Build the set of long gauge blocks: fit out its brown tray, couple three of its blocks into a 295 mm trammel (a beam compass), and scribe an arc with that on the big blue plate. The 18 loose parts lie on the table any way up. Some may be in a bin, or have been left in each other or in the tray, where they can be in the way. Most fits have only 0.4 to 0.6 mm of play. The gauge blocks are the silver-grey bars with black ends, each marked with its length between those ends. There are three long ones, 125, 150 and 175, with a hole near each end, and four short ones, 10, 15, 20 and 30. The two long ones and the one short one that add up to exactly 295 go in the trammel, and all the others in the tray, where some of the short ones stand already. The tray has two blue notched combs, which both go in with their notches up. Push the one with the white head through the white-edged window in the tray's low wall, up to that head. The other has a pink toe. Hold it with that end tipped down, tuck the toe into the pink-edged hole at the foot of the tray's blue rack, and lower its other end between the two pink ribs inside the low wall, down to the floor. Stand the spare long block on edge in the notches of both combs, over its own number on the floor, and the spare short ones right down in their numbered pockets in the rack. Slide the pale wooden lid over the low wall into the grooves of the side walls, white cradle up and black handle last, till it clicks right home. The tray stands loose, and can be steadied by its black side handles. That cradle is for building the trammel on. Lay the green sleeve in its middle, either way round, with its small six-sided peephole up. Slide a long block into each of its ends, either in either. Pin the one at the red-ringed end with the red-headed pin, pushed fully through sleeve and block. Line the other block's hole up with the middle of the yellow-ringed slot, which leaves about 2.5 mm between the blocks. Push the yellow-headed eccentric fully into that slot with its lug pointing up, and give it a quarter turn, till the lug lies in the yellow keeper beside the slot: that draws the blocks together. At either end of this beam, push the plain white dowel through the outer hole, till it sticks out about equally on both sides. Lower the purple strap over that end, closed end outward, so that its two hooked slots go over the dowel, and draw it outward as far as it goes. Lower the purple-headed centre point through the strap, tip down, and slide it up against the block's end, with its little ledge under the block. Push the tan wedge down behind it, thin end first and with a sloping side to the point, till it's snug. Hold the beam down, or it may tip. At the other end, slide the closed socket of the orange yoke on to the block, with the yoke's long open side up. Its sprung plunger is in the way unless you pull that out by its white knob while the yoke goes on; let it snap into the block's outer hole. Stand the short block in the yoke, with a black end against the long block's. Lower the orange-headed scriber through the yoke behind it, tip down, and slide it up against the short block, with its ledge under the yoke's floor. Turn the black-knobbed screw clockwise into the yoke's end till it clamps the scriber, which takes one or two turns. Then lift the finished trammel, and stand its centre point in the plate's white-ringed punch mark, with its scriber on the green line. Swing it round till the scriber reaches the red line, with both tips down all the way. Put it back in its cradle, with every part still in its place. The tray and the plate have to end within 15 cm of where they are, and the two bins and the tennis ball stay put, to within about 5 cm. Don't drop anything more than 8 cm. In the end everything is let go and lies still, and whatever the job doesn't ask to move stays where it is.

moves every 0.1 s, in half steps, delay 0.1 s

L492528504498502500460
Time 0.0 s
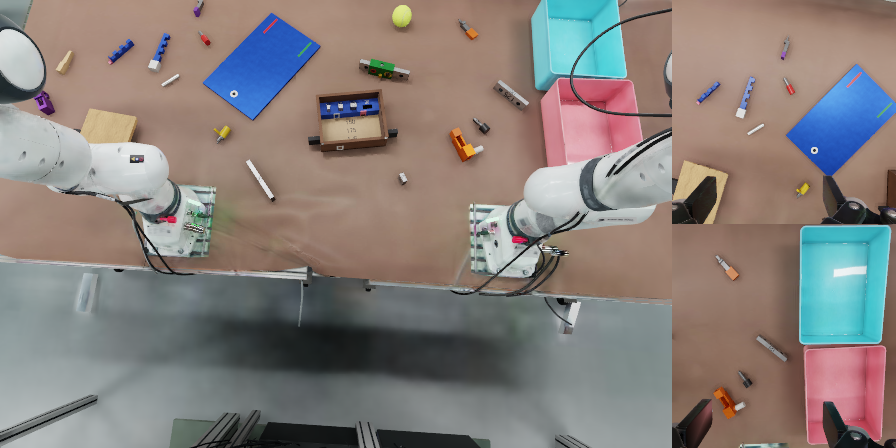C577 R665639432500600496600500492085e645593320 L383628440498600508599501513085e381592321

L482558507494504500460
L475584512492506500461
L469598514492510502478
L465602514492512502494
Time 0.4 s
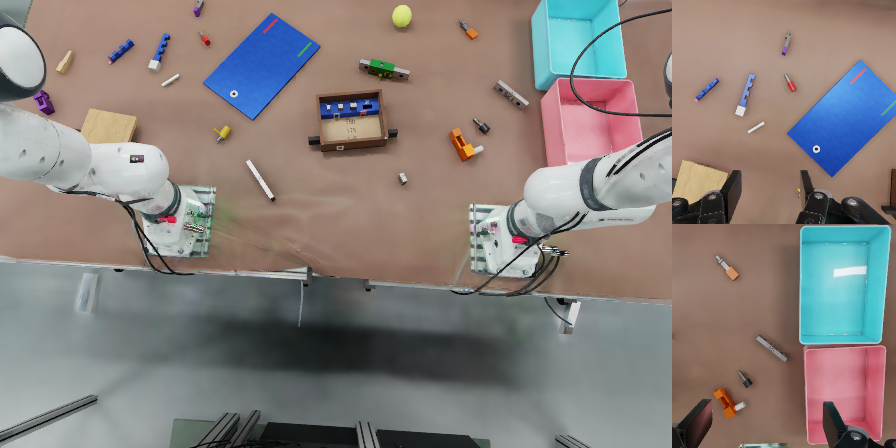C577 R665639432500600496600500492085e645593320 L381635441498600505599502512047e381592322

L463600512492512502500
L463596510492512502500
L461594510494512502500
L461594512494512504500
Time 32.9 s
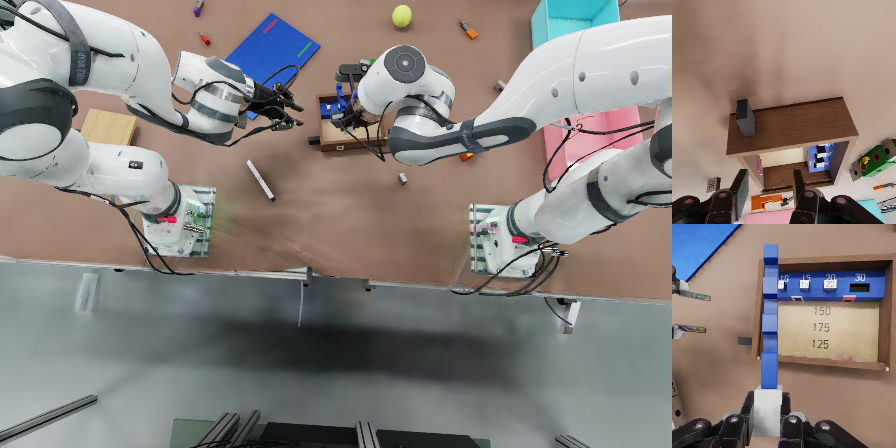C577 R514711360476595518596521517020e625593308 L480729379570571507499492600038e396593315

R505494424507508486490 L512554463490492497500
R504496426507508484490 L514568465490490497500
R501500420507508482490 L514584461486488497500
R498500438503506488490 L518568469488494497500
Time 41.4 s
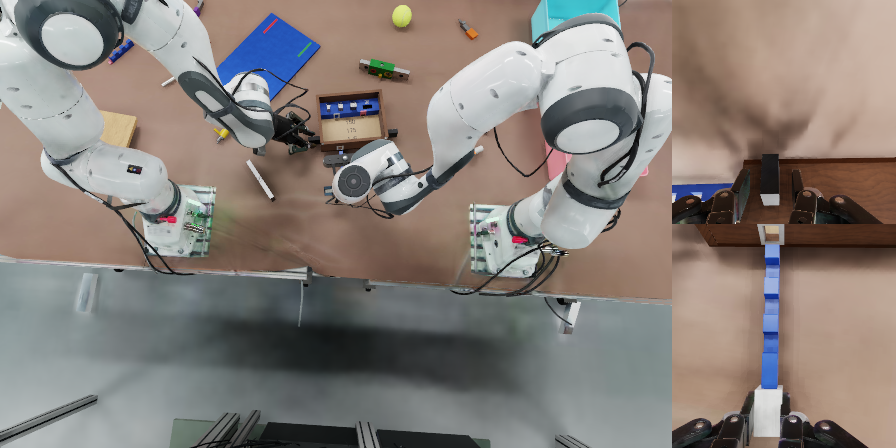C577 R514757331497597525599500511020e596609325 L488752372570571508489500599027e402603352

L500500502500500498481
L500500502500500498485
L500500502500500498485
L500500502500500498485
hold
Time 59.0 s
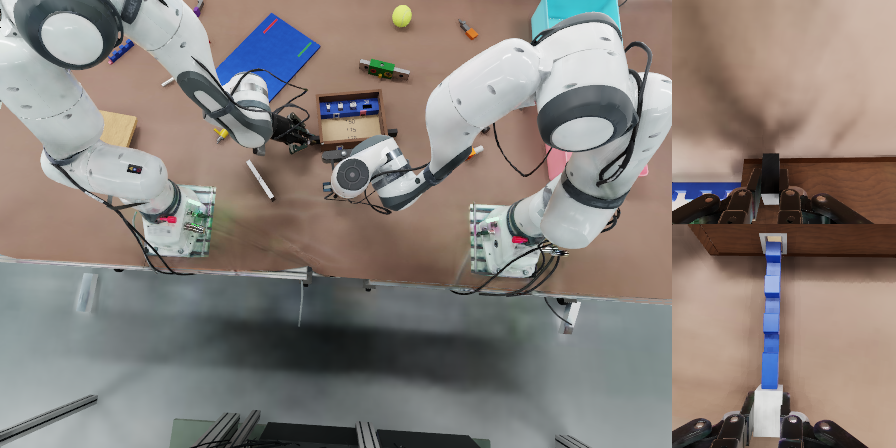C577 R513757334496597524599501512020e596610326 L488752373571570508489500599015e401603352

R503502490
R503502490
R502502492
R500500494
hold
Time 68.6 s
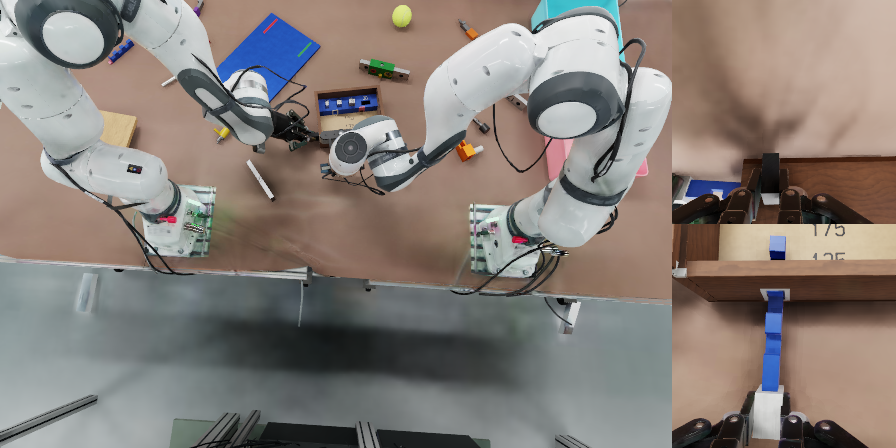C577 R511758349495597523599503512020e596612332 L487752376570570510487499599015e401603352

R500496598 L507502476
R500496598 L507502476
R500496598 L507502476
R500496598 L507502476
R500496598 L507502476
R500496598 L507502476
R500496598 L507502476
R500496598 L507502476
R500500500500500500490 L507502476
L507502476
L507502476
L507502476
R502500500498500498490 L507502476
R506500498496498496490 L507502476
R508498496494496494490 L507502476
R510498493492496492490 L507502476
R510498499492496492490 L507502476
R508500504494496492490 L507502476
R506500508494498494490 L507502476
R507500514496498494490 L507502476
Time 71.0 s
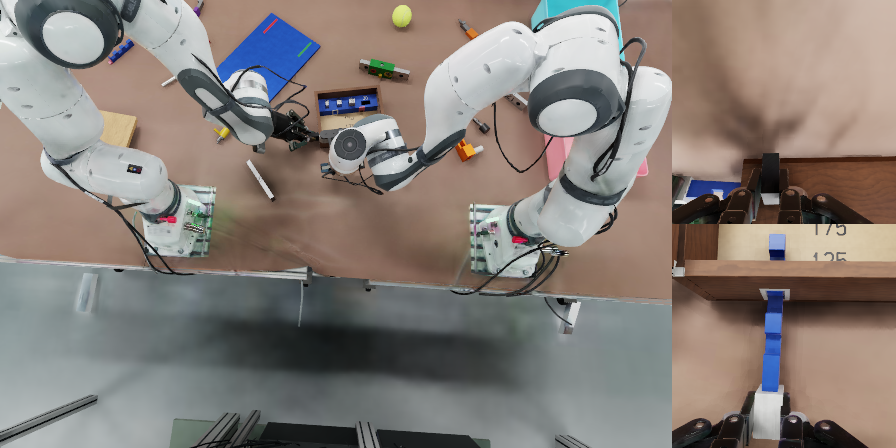C577 R511758349496598521599502513020e596612333 L487752376570570510487499599015e401603352

R501500550 L507502476
R499500558 L507502476
R500502566 L507502476
R498502574 L507502476
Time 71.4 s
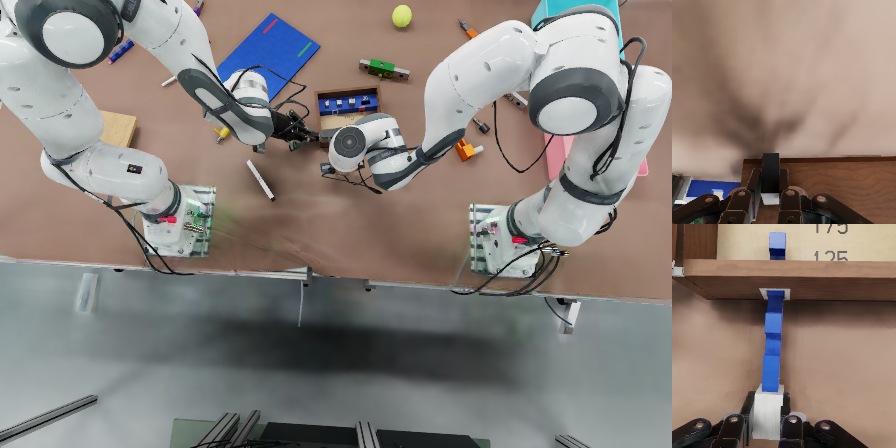C577 R511759349496598519599502513020e597613333 L487752376570570510487499599015e401603352

R497502582 L507502476
R497502588 L507502476
R496502596 L507502476
R494502603 L507502476
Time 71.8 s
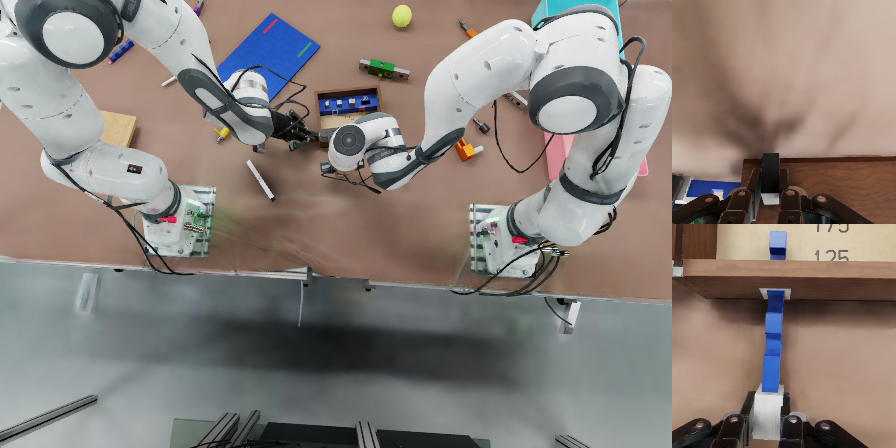C577 R511759349496598518599501514020e597613334 L487752376570570510487499599015e401603352

R494502605 L507502476
R495500611 L507502476
R495498615 L507502476
R493496619 L507502476498506500490
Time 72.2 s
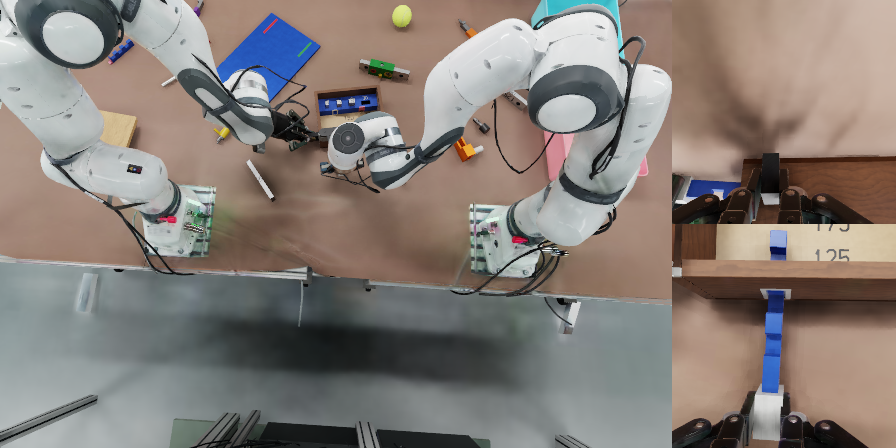C577 R511759349496598517599501513020e597613334 L487752376570570510487499599015e401603352

R493492623506498498490 L509502475498506500490
R495492621506498498490 L508502473498506500490
R495492617506498498490 L508502469498506500490
R497492612506498498490 L510502467498508498490
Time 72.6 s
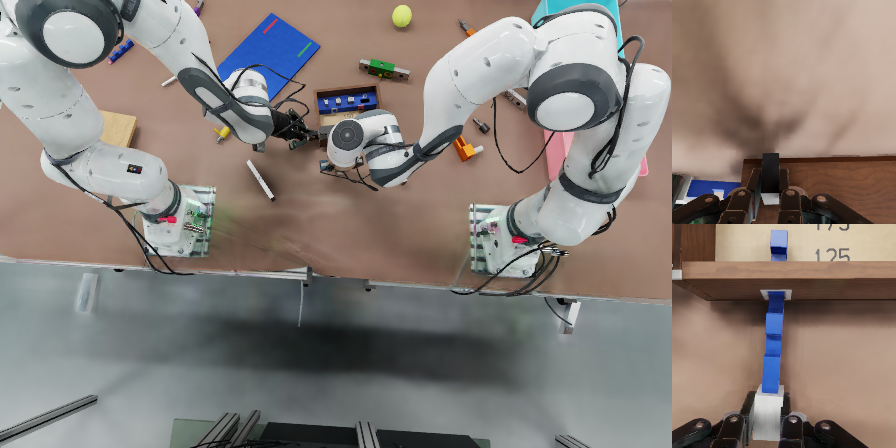C577 R511759351496599517599501513020e597613335 L487752377570571511486499599015e401603352

R497492610506498498490 L510502465498508498490
R496492608506498498490 L510502463498508498490
R496492608506498498490 L510502463498508498490
R496492608506498498490 L510502463498508498490
R496492608506498498490 L510502463498508498490
R496492608506498498490 L510502463498508498490
R496492608506498498490 L510502463498508498490
R496492608506498498490 L510502463498508498490
R496492608506498498490 L510502463498508498490
R496492608506498498490 L510502463498508498490
R500500500500500500490 L510502463498508498490
L510502463498508498490
R502504492 L510502463498508498490
R502504492 L510502463498508498490
R503504490498498498490 L510502463498508498490
R507506490 L510502463498508498490
R509506487496496496490 L510502463498508498490
R511506487494494496490 L510502463498508498490
R511506489494494496490 L510502463498508498490
R513506491494494496490 L510502463498508498490
R512506497494494496490 L510502463498508498490
R512508501494494496490 L510502463498508498490
R510508507494494496490 L510502463498508498490
R509508513494494496490 L510502463498508498490
R509508521494494496490 L510502463498508498490
R508508530494494496490 L510502463498508498490
R506508538494494496490 L510502463498508498490
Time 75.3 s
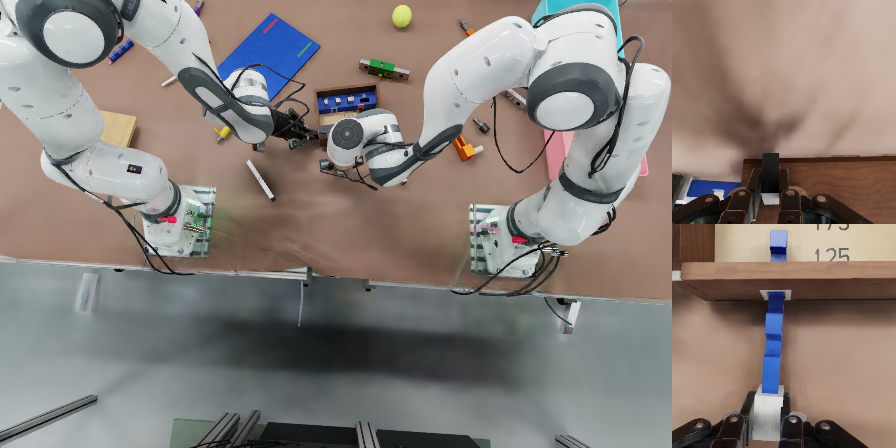C577 R511759351496599516599501513020e597613335 L487752377570571511485499599015e401603352

R505508546494494496490 L510502463498508498490
R503510554496496496490 L510502463498508498490
R502510562496496496490 L510502463498508498490
R500510570496496496490 L510502463498508498490
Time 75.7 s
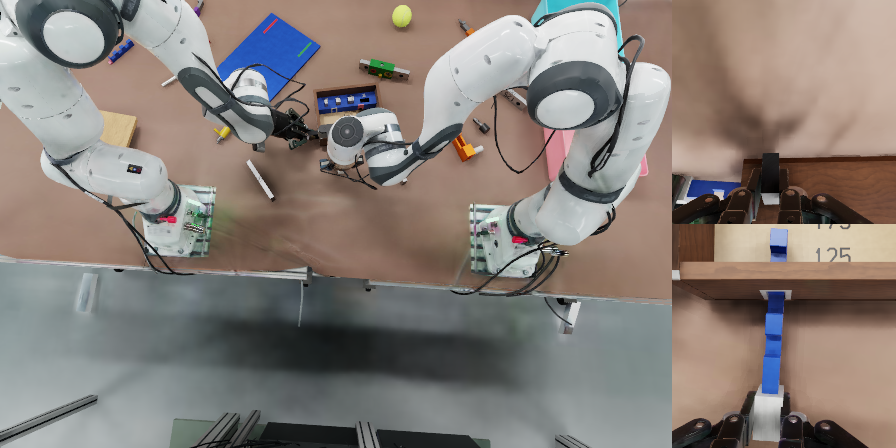C577 R511759351497599515599501514020e597614336 L487752377570571511485499599015e401603352

R499510578498496496490 L510502463498508498490
R497510584 L510502463498508498490
R497510590 L510502463498508498490
R496510592 L510502463498508498490
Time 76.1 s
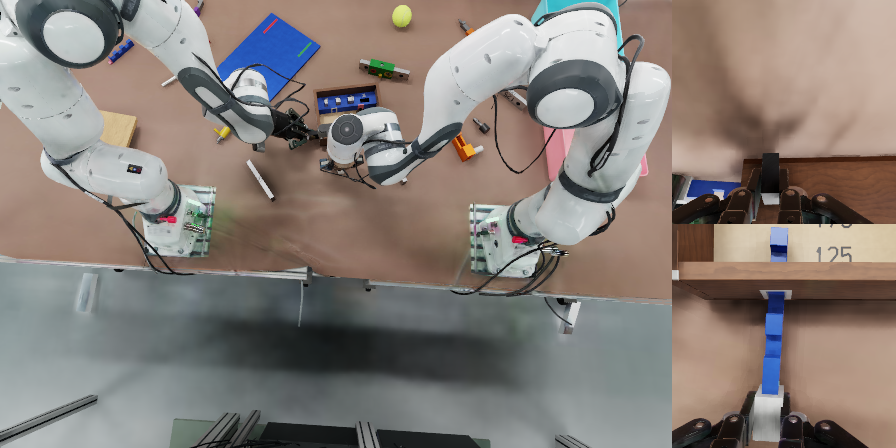C577 R511759351497599514599501514020e597614336 L487752377570571511485499599015e401603352

R496508598 L510502463498508498490
R494506603 L510502463498508498490
R494506605 L510502463498508498490
R494502609 L510502463498508498490
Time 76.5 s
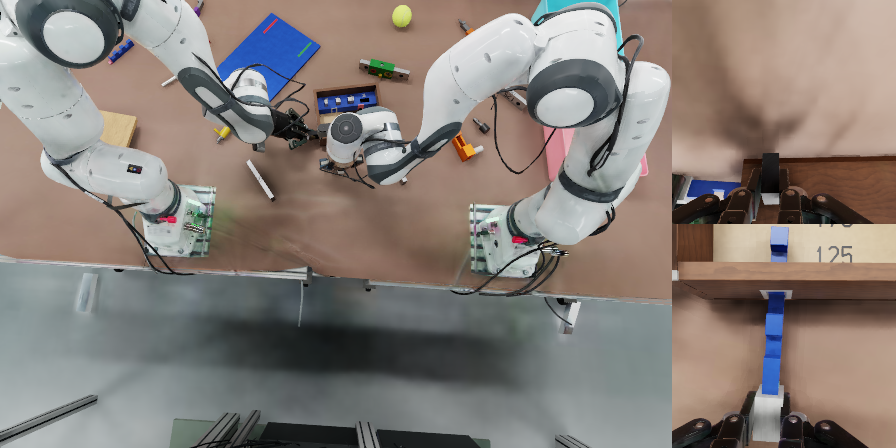C577 R511759351497599513599501514020e597614336 L487752377570571511485499599015e401603352

R493500613 L510502463498508498490
R493500613 L510502463498508498490
R495500613 L510502463498508498490
R495500613 L510502463498508498490
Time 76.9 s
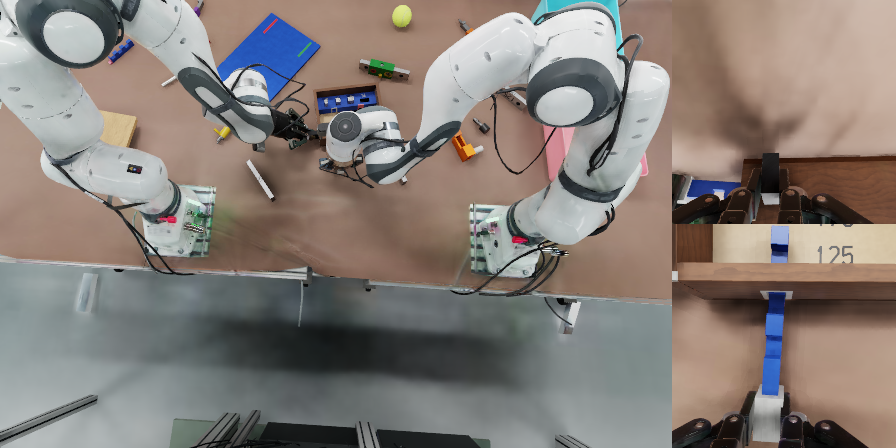C577 R511759351498599512599501514020e597614337 L487752377570571511485499599015e401603352

R495500613 L510502463498508498490
R495500613 L510502463498508498490
R495500613 L510502463498508498490
R495500613 L510502463498508498490
R495500613 L510502463498508498490
R495500613 L510502463498508498490
R495500613 L510502463498508498490
R495500611 L510502463498508498490
R495500613 L510502463498508498490
R495500613 L510502463498508498490
R500500500500500500490 L510502463498508498490
L510502463498508498490
R502506492 L510502463498508498490
R502506492 L510502463498508498490
R504506492498500498490 L510502463498508498490
R507506490496498498490 L510502463498508498490
R509506487494498496490 L510502463498508498490
R513508487492498496490 L510502463498508498490
R513508489490496497490 L510502463498508498490
R514508493490496497490 L510502463498508498490
R514508497490496497490 L510502463498508498490
R512508503490496497490 L510502463498508498490
R510508507492496496490 L510502463498508498490
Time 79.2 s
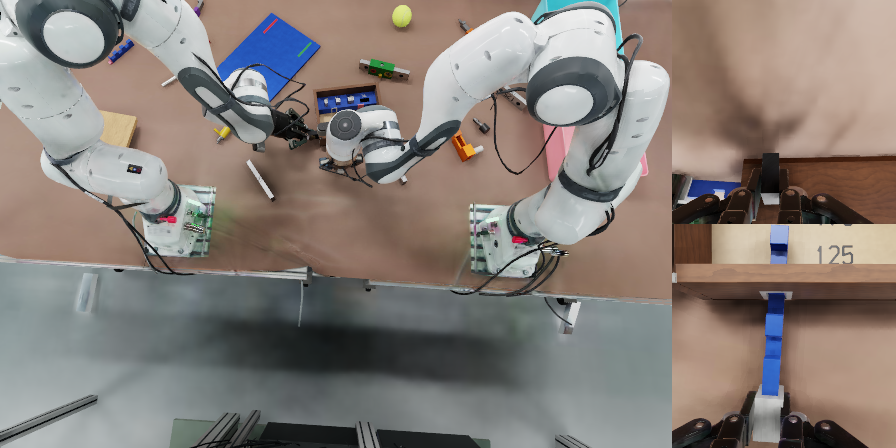C577 R511759351498599511599501514020e598614337 L487752377570571511485499599015e401603352

R509508513492496496490 L510502463498508498490
R509508521492496496490 L510502463498508498490
R508508530494498496490 L510502463498508498490
R506508538494498496490 L510502463498508498490
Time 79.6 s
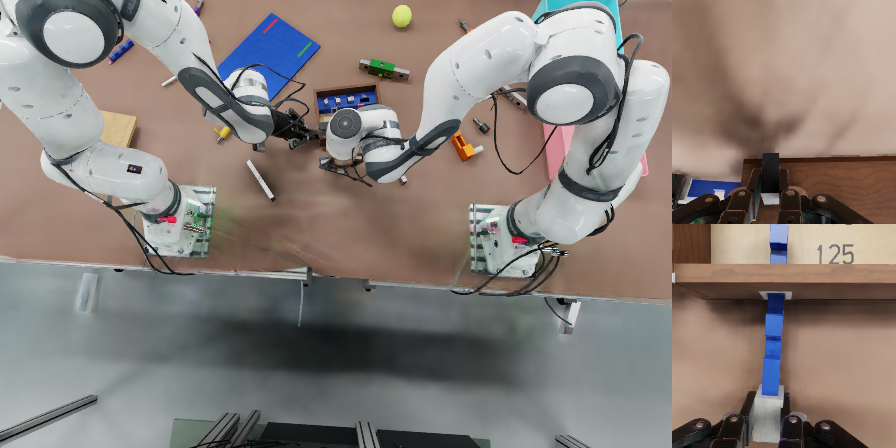C577 R511759351498599510599501514020e598614338 L487752377570571511485499599015e401603352

R505508546494498496490 L510502463498508498490
R503508554494498496490 L510502463498508498490
R502508562496496496490 L510502463498508498490
R502510570 L510502463498508498490
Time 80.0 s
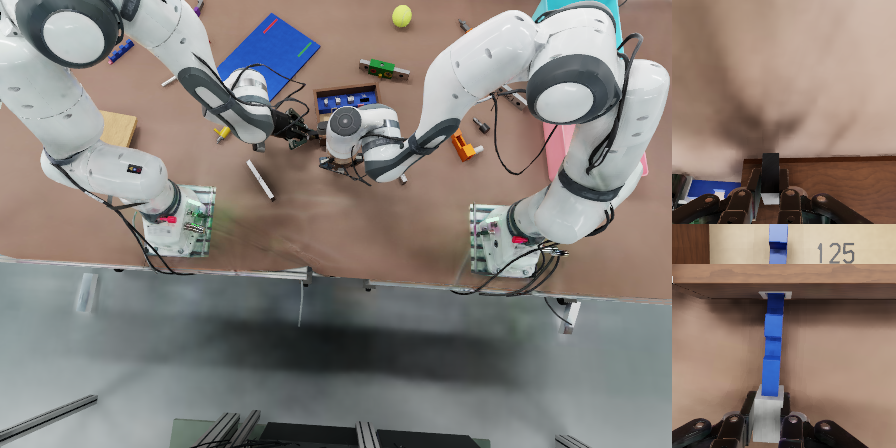C577 R511759351498600508599501514020e598614338 L487752377570571511485499599015e401603352

R501510578 L510502463498508498490
R499510586 L510502463498508498490
R497508592 L510502463498508498490
R498508594 L510502463498508498490
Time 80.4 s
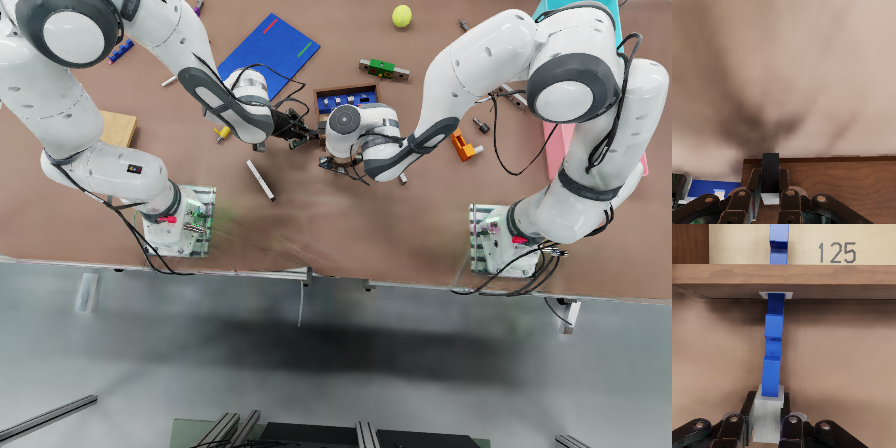C577 R511759351498600507599501514020e598615339 L487752377570571511485499599015e401603352

R498506600 L510502463498508498490
R496504604 L510502463498508498490
R496504604 L510502463498508498490
R497500610 L510502463498508498490
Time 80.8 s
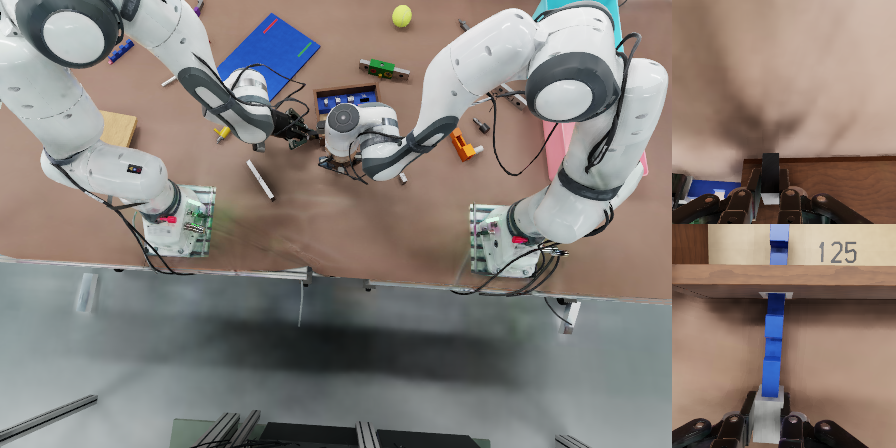C577 R511759351499600506599500514020e598615339 L487752377570571511485499599015e401603352

R495496615 L510502463498508498490
R495496615 L510502463498508498490
R495496615 L510502463498508498490
R495496615 L510502463498508498490
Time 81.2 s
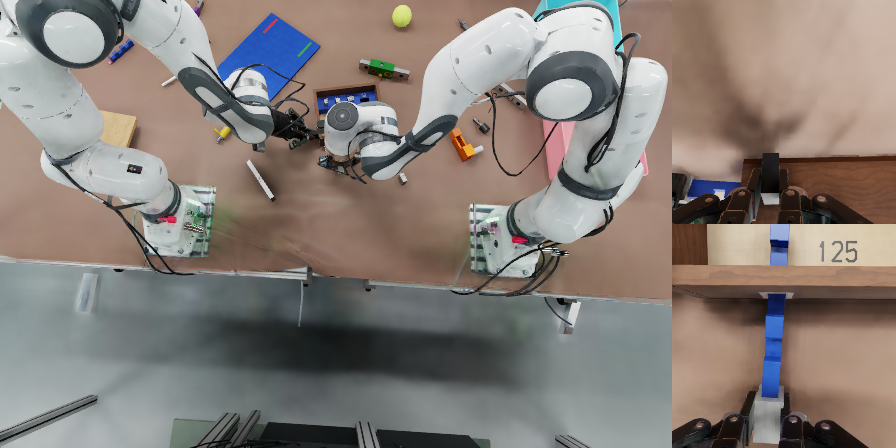C577 R511759351500600505599500514020e598615340 L487752377570571511485499599015e401603352

R495496613 L510502463498508498490
R495496613 L510502463498510498490
R495496613 L510502463498510498490
R495496613 L510502463498510498490
R495496613 L510502463498510498490
R495496613 L510502463498510498490
R497496612 L510502463498510498490
R497496612 L510502463498510498490
R497496612 L510502463498510498490
R497496612 L510502463498510498490
R500500500500500500490 L510502463498510498490
L512502461498510498490
R502506492 L512502461498510498490
R502506492 L512502461498510498490
R504508492 L512502461498510498490
R506510492502498500490 L512502461498510498490
R507512490 L512502461498510498490
R509514489504498500490 L512502461498510498490
R511514487504496502490 L512502461498510498490
R513516487504496502490 L512502461498510498490
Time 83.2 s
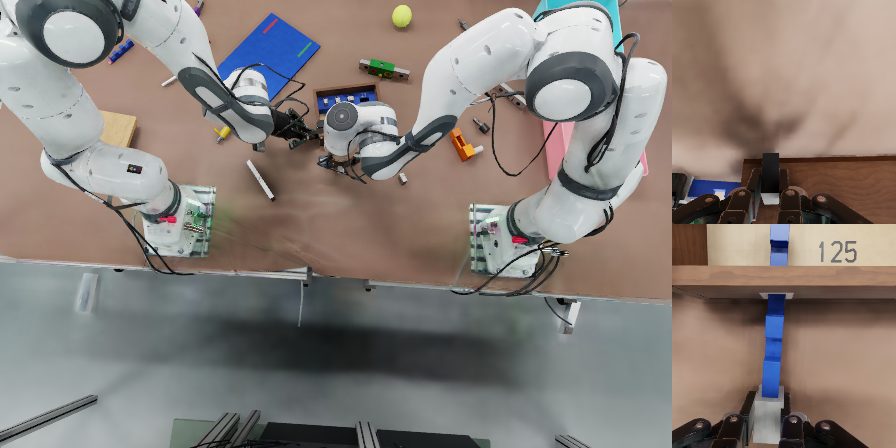C577 R511759352500600506599499514020e598615339 L487752377570570511485499599015e401603352

R513518491504496502490 L510502461498510498490
R512518495 L512502461498510498490
R512518499 L512502461498510498490
R510518503 L512502461498510498490
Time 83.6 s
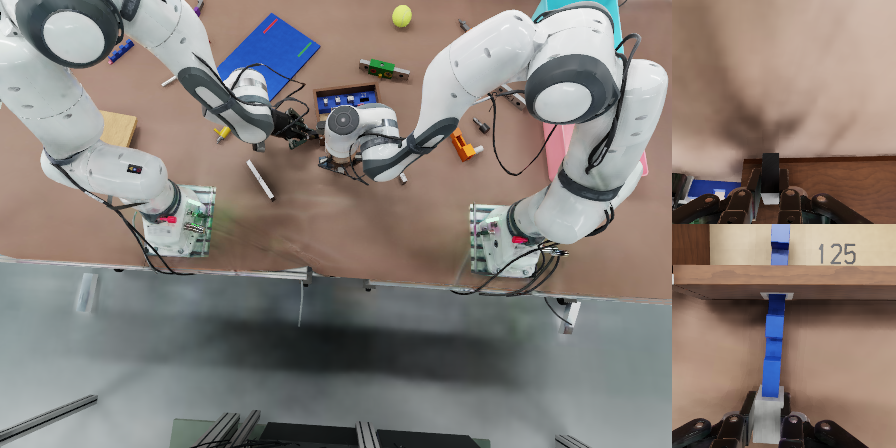C577 R511759352499600508599500514020e598615338 L487752377570571511485499599015e401603352

R511518509 L512502461498510498490
R509518515 L512502461498510498490
R507518524 L512502461498510498490
R506518532 L512502461498510498490
R504520540 L512502461498510498490
R505520548 L512502461498510498490
R503520556 L512502461498510498490
R502520564 L512502461498510498490
R500520572 L512502461498510498490
R499522580 L512502461498510498490
R497520586 L512502461498510498490
R497520592 L512502461498510498490
R496520594 L510502461498510498490
R496518598 L512502461498510498490
R494514605 L512502461498510498490
R494510609 L512502461498510498490
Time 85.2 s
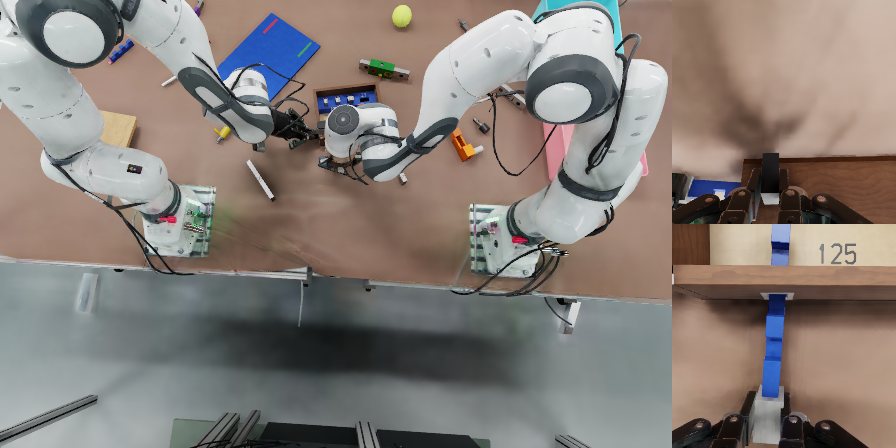C577 R511759352499600508599500514020e598615338 L487752377570570511485499599015e401603352

R493508613 L512502461498510498490
R495508613 L512502461498510498490
R495508613 L512502461498510498490
R495508613 L512502461498510498490
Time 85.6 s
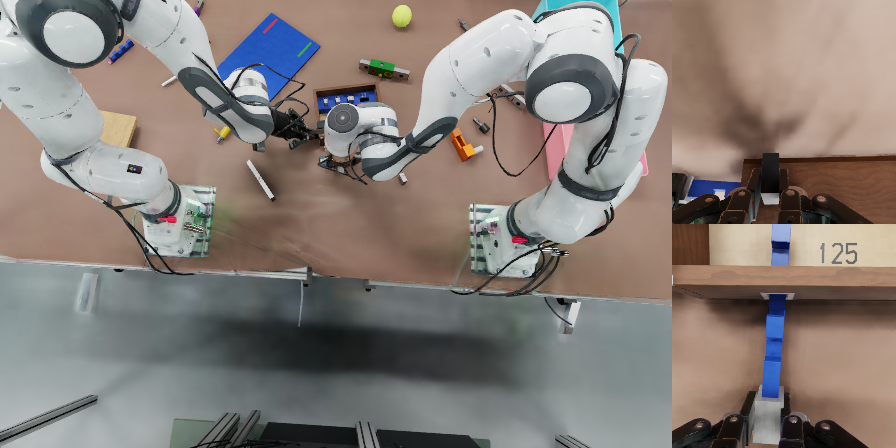C577 R511759352499600507599500515020e598615339 L487752377570571511485499599015e401603352

R495508613 L512502461498510498490
R495508613 L512502461498510498490
R495508613 L512502461498510498490
R495508613 L512502461498510498490
R495508613 L512502461498510498490
R495508613 L512502461498510498490
R495508613 L512502461498510498490
R495508613 L512502461498510498490
R495508613 L512502461498510498490
R495508613 L512502461498510498490
R500500500500500500490 L512502461498510498490
L512502461498510498490
R502506494 L512502461498510498490
R502506494 L512502461498510498490
R503506488 L512502461498510498490
R503504484 L512502461498510498490
R505504480 L512502461498510498490
R507502476 L512502461498510498490
R508502471 L512502461498510498490
R508500467 L512502461498510498490
R510500463 L512502461498510498490
R512498459 L512502461498510498490
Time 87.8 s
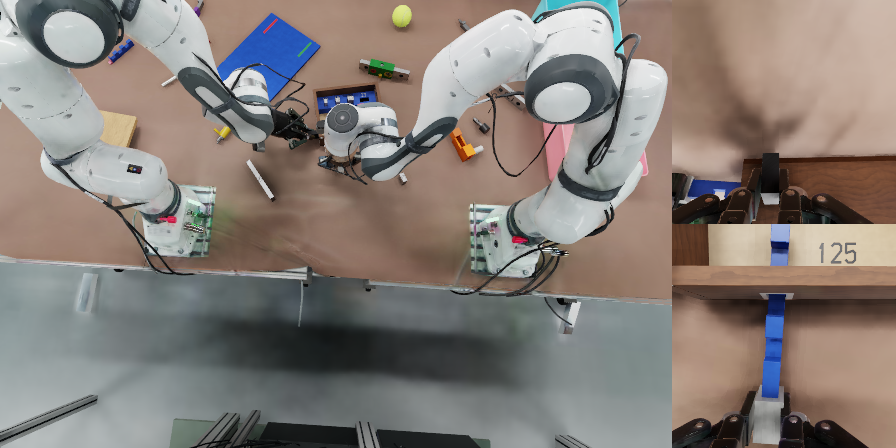C577 R511759352499600507599500514020e598615338 L487752377570570511485499599015e401603352

R512498459 L512502461498510498490
R512498459 L512502461498510498490
R512498459 L510502461498510498490
R512498459 L510502463498510498490
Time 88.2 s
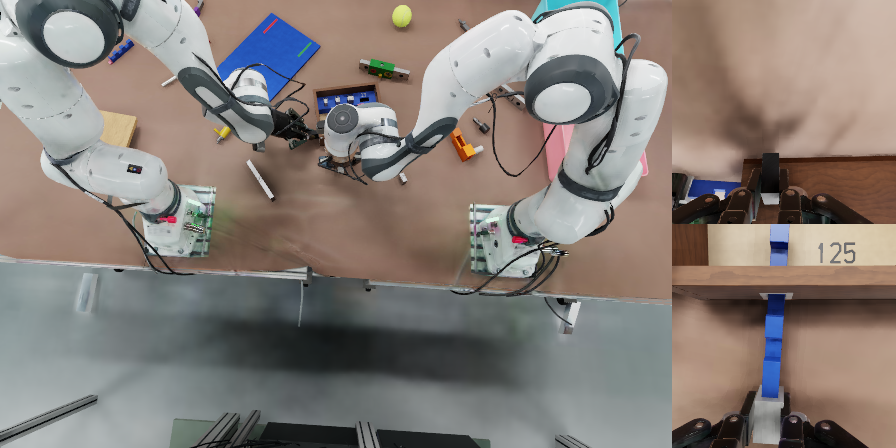C577 R511759352499600507599500514020e597615338 L487752377570570511485499599015e401603352

R512498459 L510502463498510498490
R512498459 L510502463498510498490
R510498459 L510502463498510498490
R510498459 L510502463498510498490
R510498459 L510502463498510498490
R510498459 L510502463498508500490
R510498459 L510502463498508500490
R510498459 L510502463498508500490
R510498459 L510502463498508498490
R500500500500500500490 L510502463498508498490
L510502463498508498490
L510502463498508498490
L510502463498508498490
R500500500500500500516 L510502463498508498490
R500500500500500500516 L510502463498508498490
R500500500500500500516 L510502463498508498490
R500500500500500500509 L510502463498508500490
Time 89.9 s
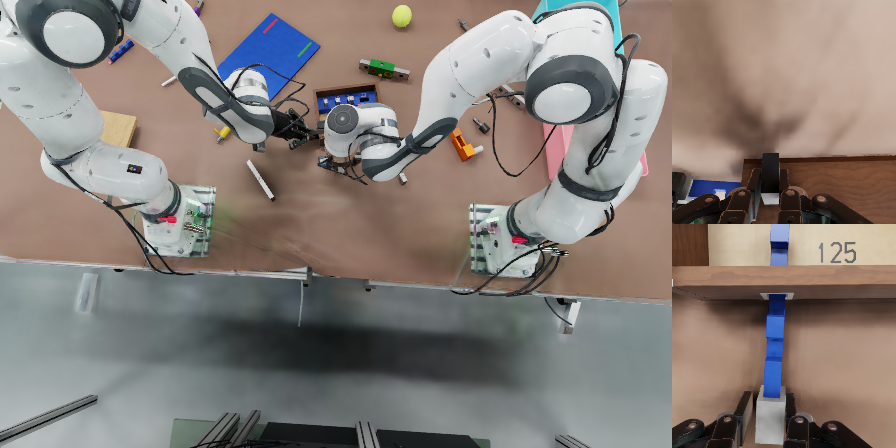C577 R511759351499600507599500514032e597615338 L487752377570570511485499599015e401603352

L508502467498508500490
L504502472498508500490
L503502478498506500490
L503502478498506500490
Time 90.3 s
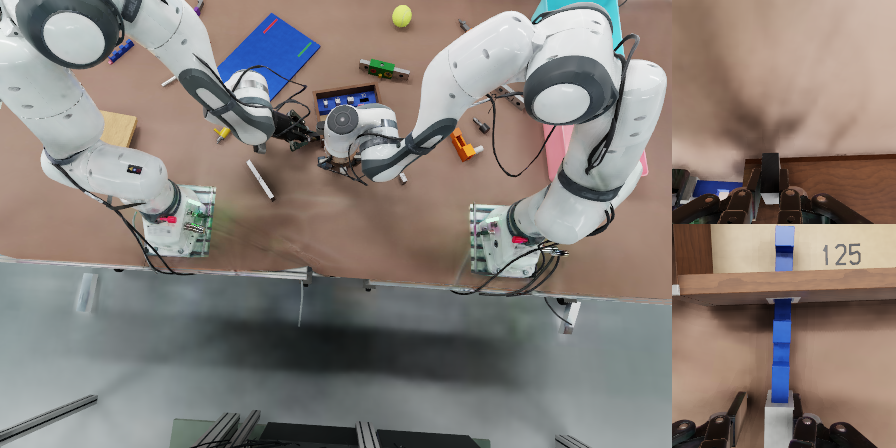C577 R511759351499600507599500514037e597615338 L488752375570570510486500599015e401603352

L503502478498506500490
L503502478498506500490
L503502478498506500490
L503502478498506500490
L503502478498506500490
L503502478498506500490
L503502478498506500490
L503502478498506500490
L503502478498506500490
L503502478498506500490
L503502478498506500490
L503502478498506500490
R500498494 L501502478498506500490
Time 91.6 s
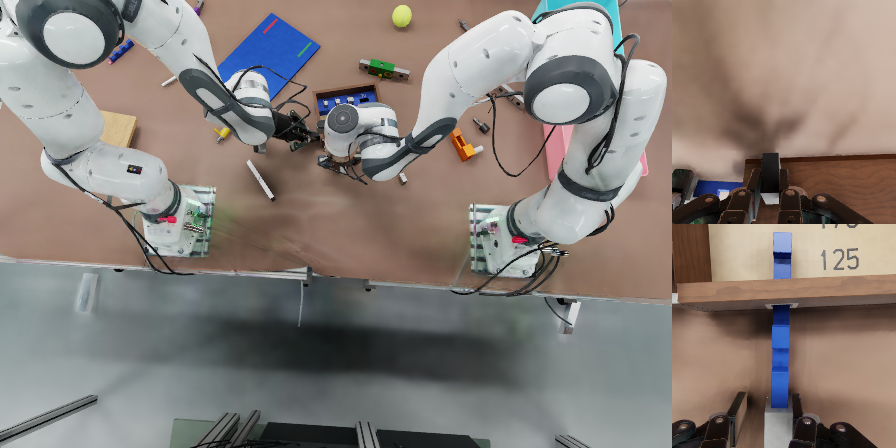C577 R511759352499600508599500513037e597615338 L488752375570570510486500599015e401603352

R500498494 L501502480498506500490
R500498494 L501502480498506500490
R500498494 L501502480498506500490
R500498494 L501502480498506500490
R500498494 L501502480498506500490
R500498494 L501502480498506500490
R500498494 L501502480498506500490
R500498494 L501502480498506500490
R504496494500498498500 L501502484498506500490
R508496492498496498500 L501502486498506500490
R512496491498494498500 L501502490498506500490
R514496493498492498500 L502502494498506500490
R518496493498492498500 L500502498498506500490
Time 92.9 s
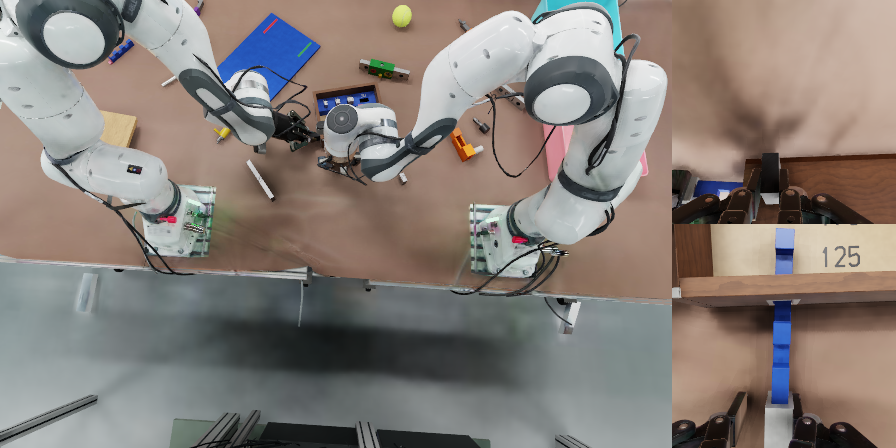C577 R511759351500600507599499515037e597615338 L488752375570570510486500599015e402603352

R520494493498494498500 L500502500498506500490
R524494493498494498500 L500502500498506500490
R526494494498494498500 L500502500498506500490
R526496498 L500502500498506500490
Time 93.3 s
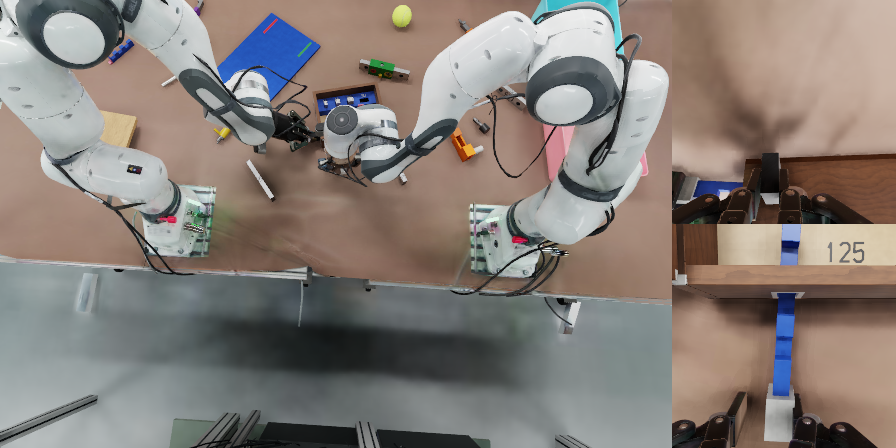C577 R511759350500600506598499518037e597614337 L488752375570570510486500599015e401603352

R524498503 L500502500498506500490
R524500507
R523500511
R523500511
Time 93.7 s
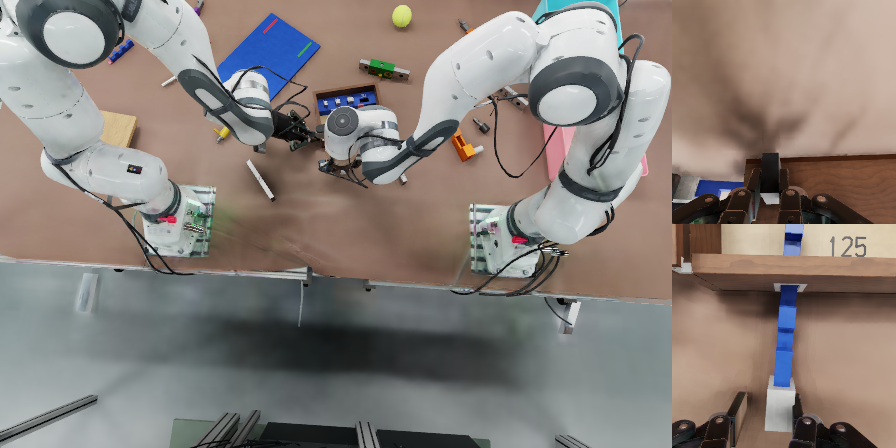C577 R511758349500600506598499519037e598614337 L488752375571570508488501599015e401603352

R521500511
R514500507
R506500502
hold
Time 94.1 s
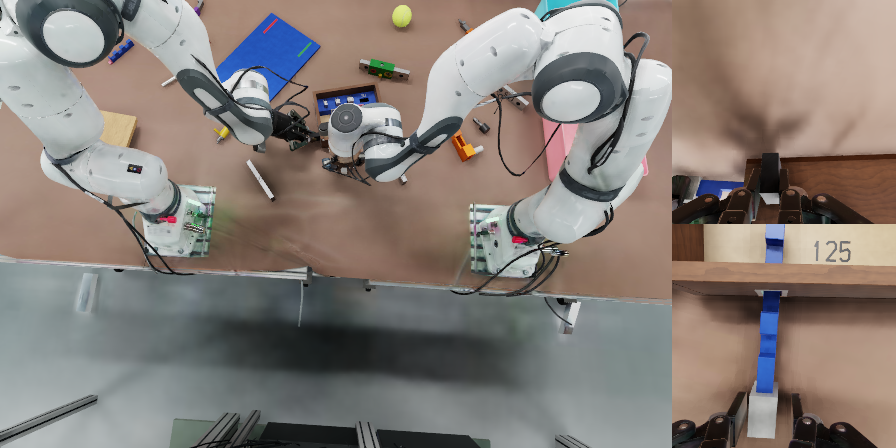C577 R515758350501600506598498519037e599613338 L488752375571570508489501599015e401603353

R496500496
R496500498
hold
hold
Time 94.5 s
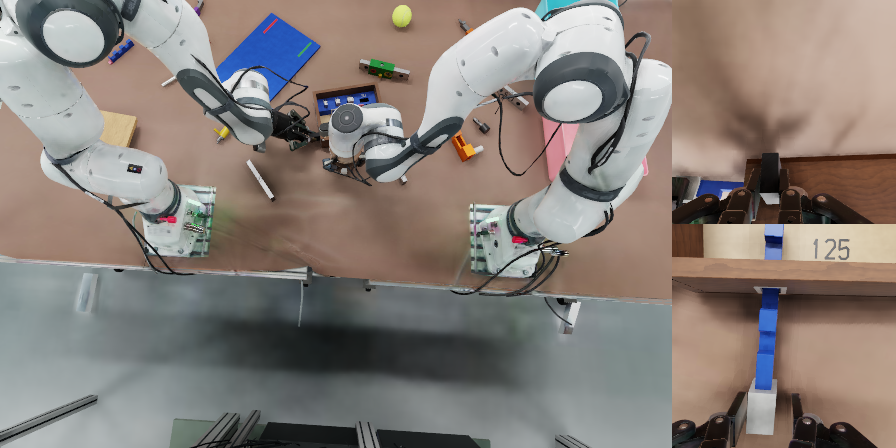C577 R515758350501600505598498520037e600613338 L488752375571570507489501599015e401603353

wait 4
R498502502502500502464
R498502502502500500464
R500502502502500500465
R502502502502500500480
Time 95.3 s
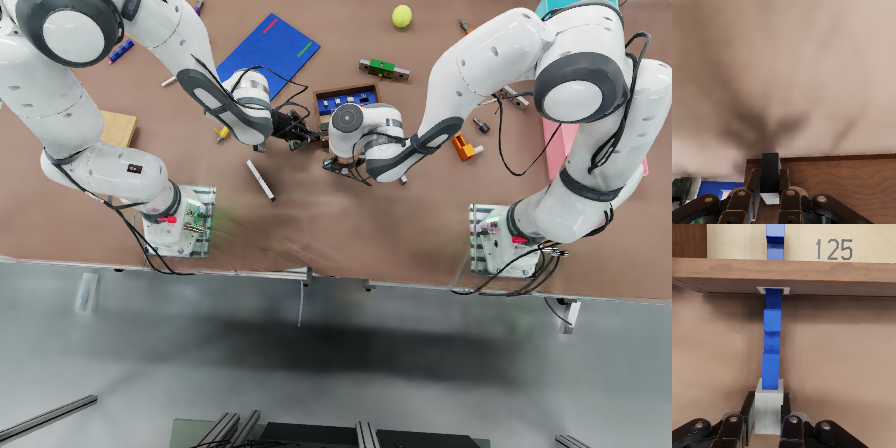C577 R514758350500600505598499520020e600613338 L488752375571570507489501599015e401603353

R500502502502500500480
R500502502502500500480
hold
hold
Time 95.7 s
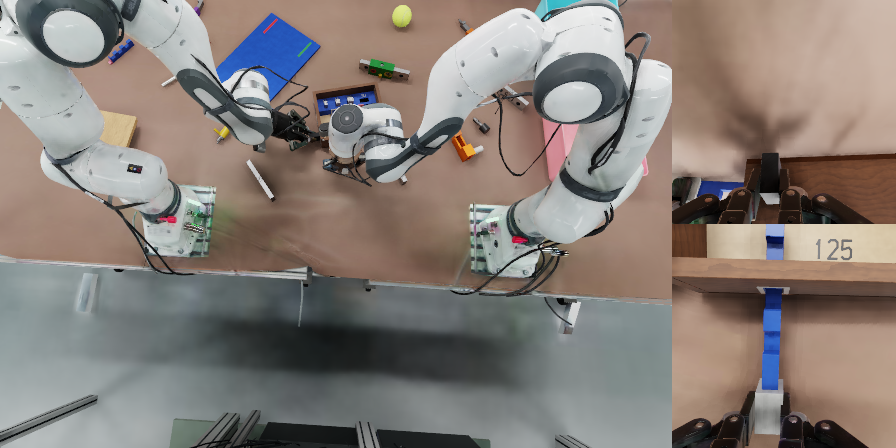C577 R514758350500600506598498520020e600613337 L488752375571570507489501599015e401603353

hold
hold
hold
hold
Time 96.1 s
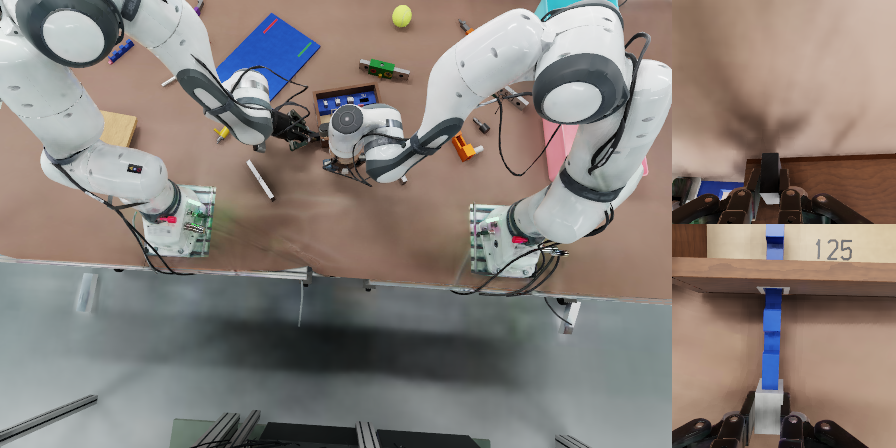C577 R514758350500600506598498520020e599613337 L488752375571570507489501599015e401603353

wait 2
R500500502496500500490
R500498504492500500490
R500496506490500501490
R500494508488498501490
R499494514488498501490
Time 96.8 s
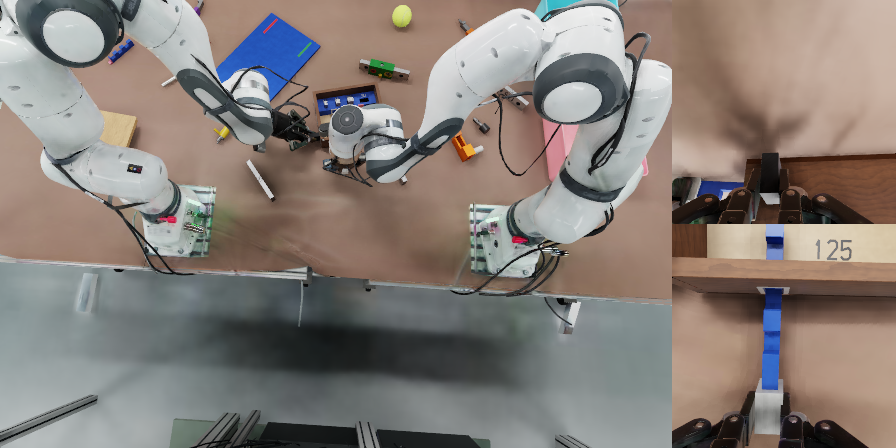C577 R514758350500600506598499520020e600613337 L488752375571570507489501599015e401603353

R497496518488500501490
R495496524490500501490
R492496529490500501490
R490496533492500500490
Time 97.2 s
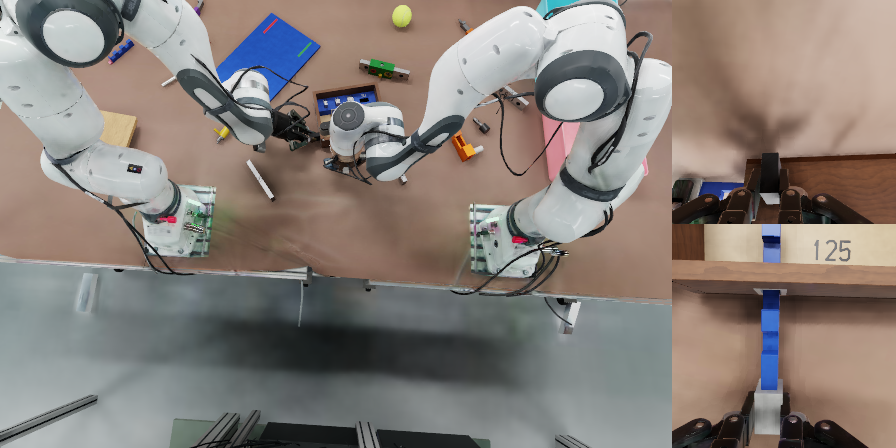C577 R515758350500600504598499520020e600613338 L488752375571570507489501599015e401603353

R490496537492500500490
R488496541492500500490
R487496545492502500490
R485496543492502500490
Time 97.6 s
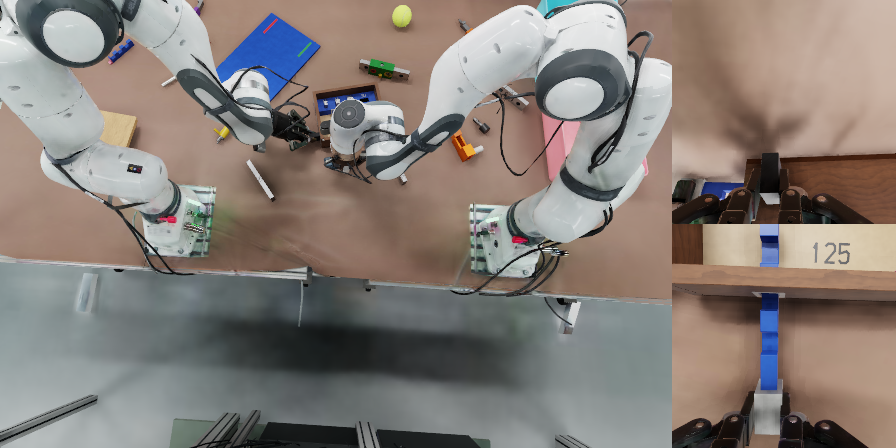C577 R515758351500600503598499521020e601613339 L488752375571570507489501599015e401603353

R485498543494502500490
R486498541494502500490
R486498535494502498490
R491502519494500498490
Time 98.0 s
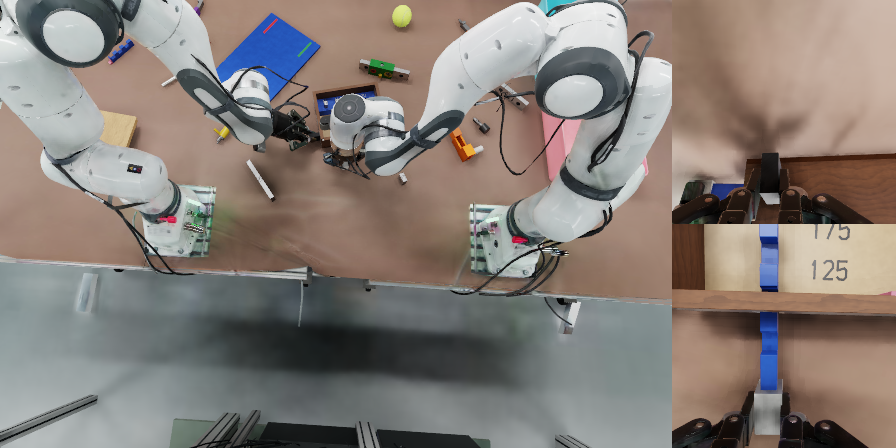C577 R514757354499600504598500520020e601613340 L488752375571570507489501599015e401603353

R493502510494500496490
R494502504492500498490
R496502496494500498490
R495502490
